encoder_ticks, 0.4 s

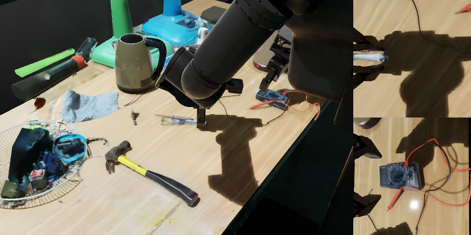R joints 19 -66 26 -115 92 -31 39, 220 -331 61, 26 0 -97, 0 100 0, 81. L joints -35 8 -78 -68 -54 8 -71, 321 -48 14, 0 -1 -100, -57 82 0, 32. Camera -204 769 766, 49 -63 -61, -79 -61 1
2264,1294,2348,742,3096,1697,2489,81,1655,2137,1161,1273,1439,2142,1240,32

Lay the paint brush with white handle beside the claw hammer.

2281,1268,2332,713,3071,1705,2504,81,1643,2138,1143,1277,1451,2147,1246,32
